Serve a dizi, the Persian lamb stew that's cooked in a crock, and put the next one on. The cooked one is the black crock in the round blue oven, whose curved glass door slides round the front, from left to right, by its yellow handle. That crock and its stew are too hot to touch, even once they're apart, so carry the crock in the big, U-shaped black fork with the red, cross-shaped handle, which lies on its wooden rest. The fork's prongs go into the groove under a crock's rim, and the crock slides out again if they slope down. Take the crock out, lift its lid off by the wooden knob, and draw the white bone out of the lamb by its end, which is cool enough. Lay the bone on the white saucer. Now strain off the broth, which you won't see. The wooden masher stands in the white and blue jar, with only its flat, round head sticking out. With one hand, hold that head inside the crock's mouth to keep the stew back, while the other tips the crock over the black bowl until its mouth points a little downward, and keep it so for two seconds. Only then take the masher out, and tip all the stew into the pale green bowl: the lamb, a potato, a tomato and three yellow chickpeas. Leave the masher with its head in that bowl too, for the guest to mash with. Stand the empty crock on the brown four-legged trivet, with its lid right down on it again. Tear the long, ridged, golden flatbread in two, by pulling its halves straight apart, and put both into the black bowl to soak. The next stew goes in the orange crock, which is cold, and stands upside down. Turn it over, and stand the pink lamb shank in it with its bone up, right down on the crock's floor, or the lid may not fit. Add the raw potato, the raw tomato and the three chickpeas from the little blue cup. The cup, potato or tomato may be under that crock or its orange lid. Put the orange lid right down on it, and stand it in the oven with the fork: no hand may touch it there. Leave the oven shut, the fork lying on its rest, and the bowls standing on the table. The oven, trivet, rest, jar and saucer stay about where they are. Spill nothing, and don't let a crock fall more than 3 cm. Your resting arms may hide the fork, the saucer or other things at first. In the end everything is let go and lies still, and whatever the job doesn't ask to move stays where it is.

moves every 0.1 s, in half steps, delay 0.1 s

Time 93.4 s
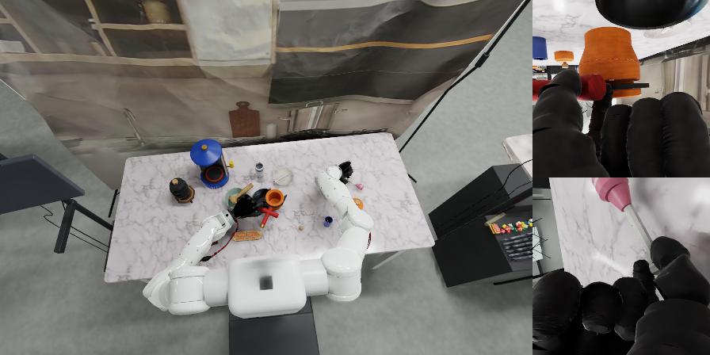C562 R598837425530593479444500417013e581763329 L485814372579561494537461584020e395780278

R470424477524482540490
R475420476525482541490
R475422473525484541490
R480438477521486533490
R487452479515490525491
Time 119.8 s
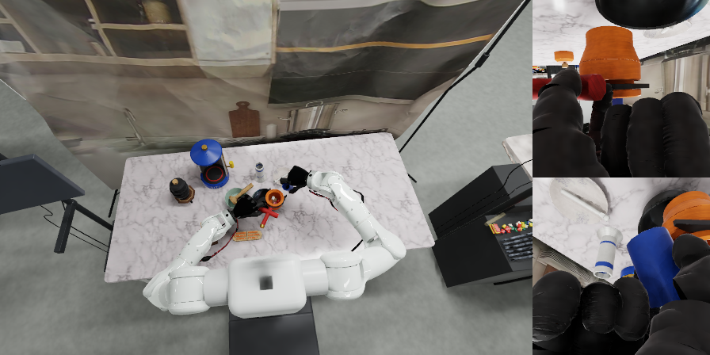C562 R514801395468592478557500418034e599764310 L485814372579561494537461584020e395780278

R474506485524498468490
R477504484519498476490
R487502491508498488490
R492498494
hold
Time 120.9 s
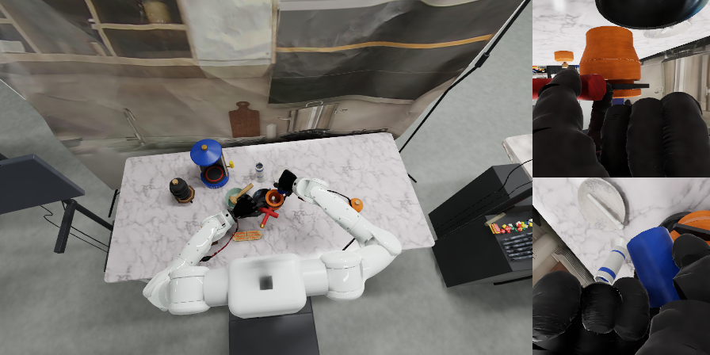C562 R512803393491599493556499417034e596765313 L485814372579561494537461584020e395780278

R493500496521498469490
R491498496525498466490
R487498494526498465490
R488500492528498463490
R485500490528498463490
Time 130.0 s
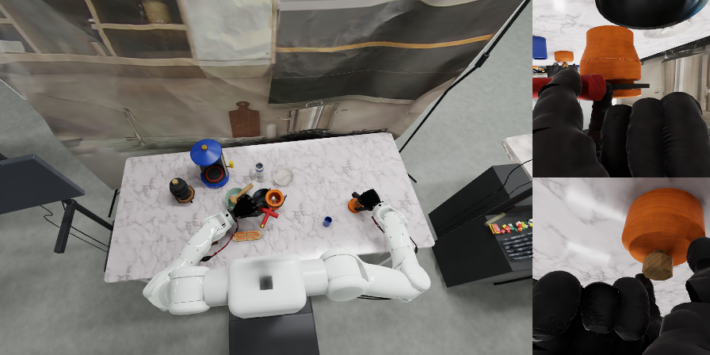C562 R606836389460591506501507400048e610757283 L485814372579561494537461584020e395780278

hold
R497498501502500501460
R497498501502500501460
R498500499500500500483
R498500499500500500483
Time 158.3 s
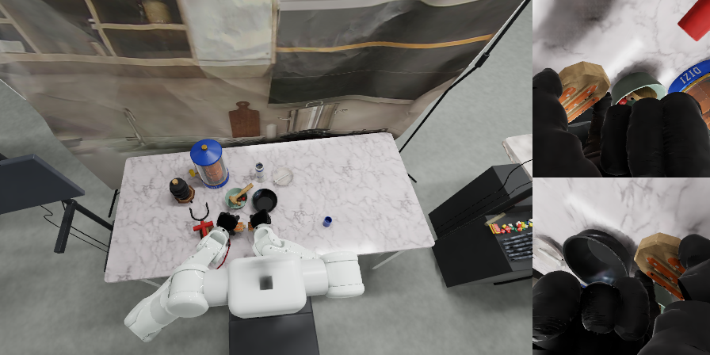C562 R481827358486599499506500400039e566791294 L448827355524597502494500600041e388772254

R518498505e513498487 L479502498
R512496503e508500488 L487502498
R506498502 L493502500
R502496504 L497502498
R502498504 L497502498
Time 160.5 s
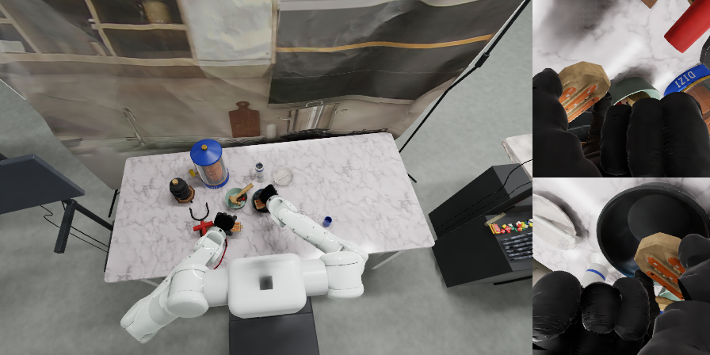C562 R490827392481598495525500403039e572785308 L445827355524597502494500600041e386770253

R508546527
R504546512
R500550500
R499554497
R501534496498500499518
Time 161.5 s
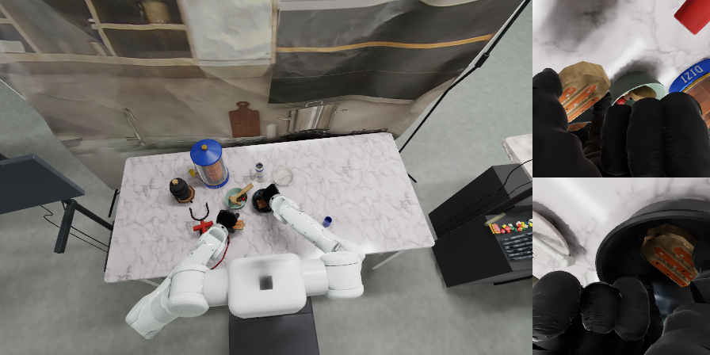C562 R491840395482598494527499404051e571785308 L451828361525597499497501600041e391775260

R514420500 L563490567502510497490
R530404501 L563492564501510498490
R564406502 L564490565501512498490
R589416497 L563492564501512496490
R605428494 L563492564501510496490
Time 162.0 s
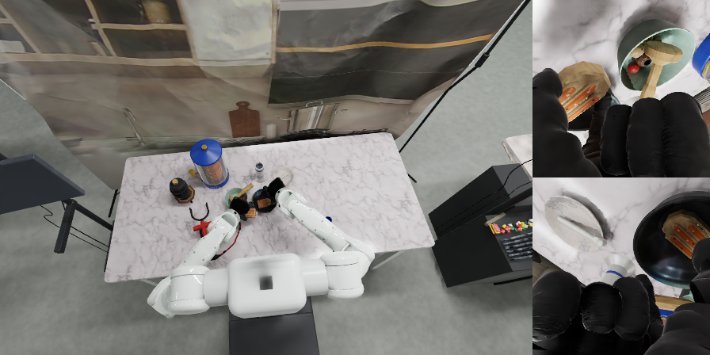C562 R504819395482598494527499404051e581780307 L466826376528596497507501600041e401784276

R599430493 L563492564501510498490
R581444495 L563492564501510498490
R563456497 L561492563499510497490
R531478497 L552508552499510497490
R510492500 L543522544501508498490
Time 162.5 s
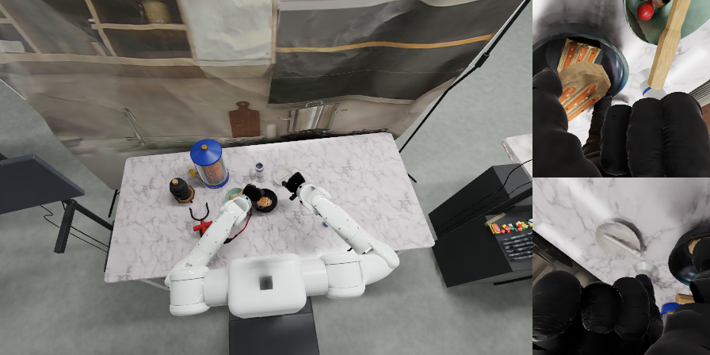C562 R522807394482598494526499404051e595772303 L480826391530595495515501599041e412787290

R498500496 L523540523
L513544509
L504550501
L504550498
L499532497499500502518
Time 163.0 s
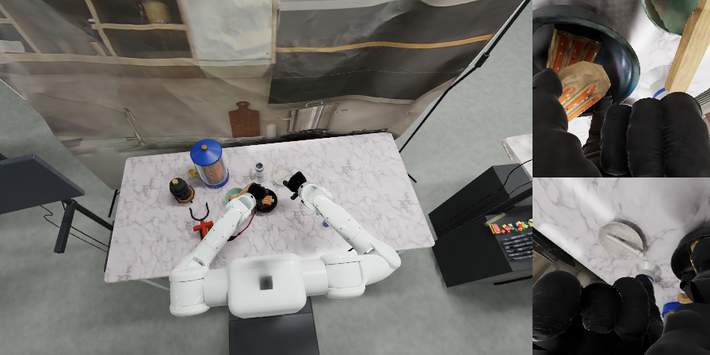C562 R522807393482598494527499404051e596771302 L483836395530595495516500599041e416787294

L499512497499502502518
L500500500500502500514
hold
L500472500
L502446501
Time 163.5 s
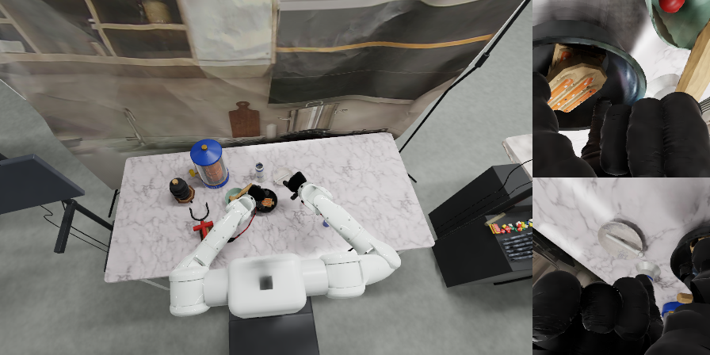C562 R522807393482598494527499404051e596771302 L482837394529595493517502599053e415787294

L497420498
L490412490
L476420474
L467432460
L462448453
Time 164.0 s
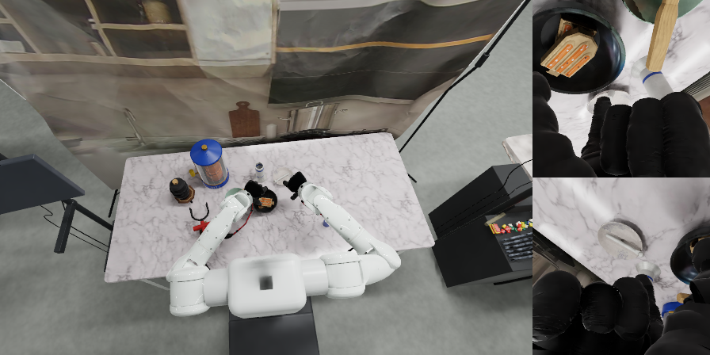C562 R522807393482598494527499404051e596771302 L478819389530595494517501599053e410786292

L464456456
L479476474
L494492491
hold
hold
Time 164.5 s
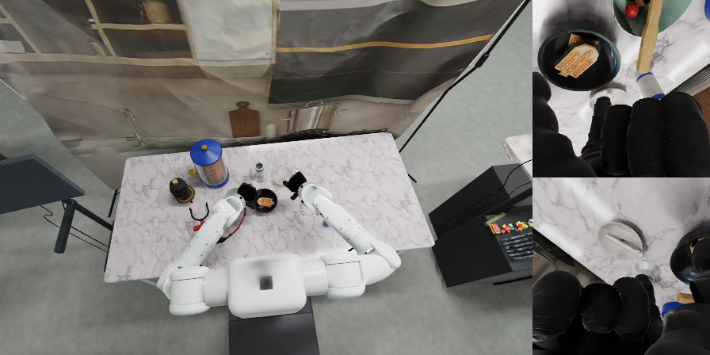C562 R522807393482598494527499404051e596771302 L473813384530595494517501599053e405785287

hold
hold
hold
hold
hold
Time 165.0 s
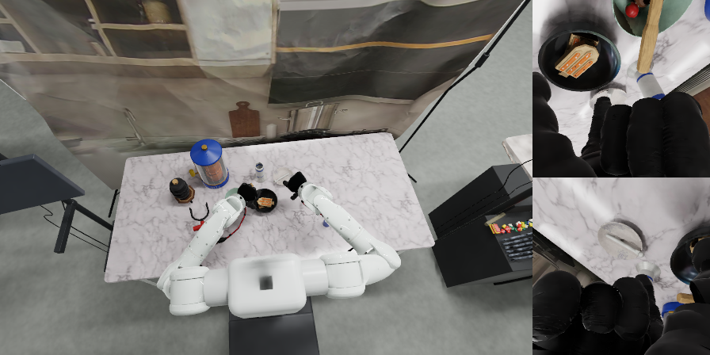C562 R522807393482598494527499404051e596771302 L473813383530595494517501599053e405785287

hold
hold
hold
hold
hold
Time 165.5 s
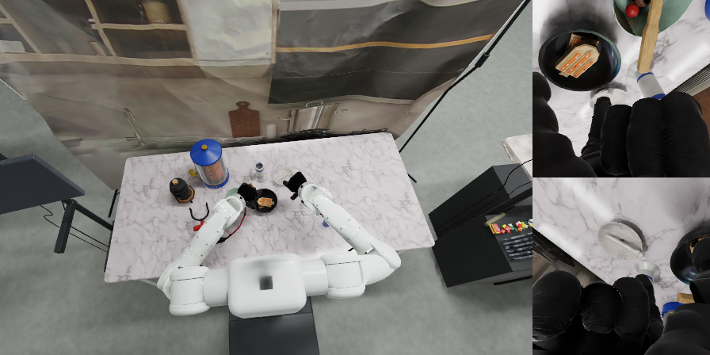C562 R522807393482598494527499404051e596771302 L473813383530595494517501599053e405785287

done
